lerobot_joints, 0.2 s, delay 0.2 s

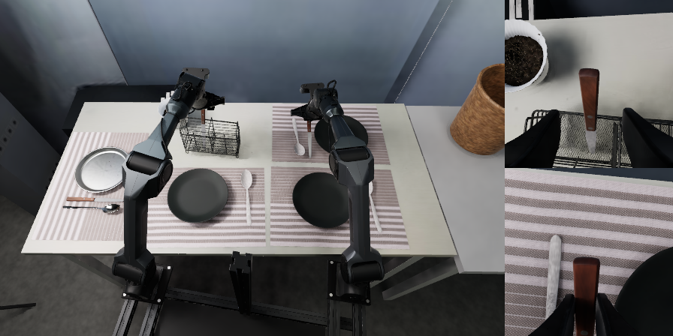R joints 17 140 -124 1 53 3, 582 -225 95, 44 3 -90, 7 -100 0, 15. L joints -10 124 -122 11 64 -20, 530 164 207, 50 4 -86, 0 -100 -5, 47. Camera -194 -10 958, 53 0 -85, 1 -100 0
{"right_j1.pos": 16.6, "right_j2.pos": 140.2, "right_j3.pos": -123.5, "right_j4.pos": 1.1, "right_j5.pos": 53.5, "right_j6.pos": 2.6, "right_grip.pos": 15, "left_j1.pos": -10.0, "left_j2.pos": 124.5, "left_j3.pos": -121.8, "left_j4.pos": 10.6, "left_j5.pos": 63.7, "left_j6.pos": -19.5, "left_grip.pos": 47}

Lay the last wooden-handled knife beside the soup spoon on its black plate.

{"right_j1.pos": 16.6, "right_j2.pos": 143.1, "right_j3.pos": -127.4, "right_j4.pos": 1.2, "right_j5.pos": 55.0, "right_j6.pos": 2.7, "right_grip.pos": 0, "left_j1.pos": -9.6, "left_j2.pos": 127.3, "left_j3.pos": -122.1, "left_j4.pos": 11.0, "left_j5.pos": 61.1, "left_j6.pos": -20.0, "left_grip.pos": 35}
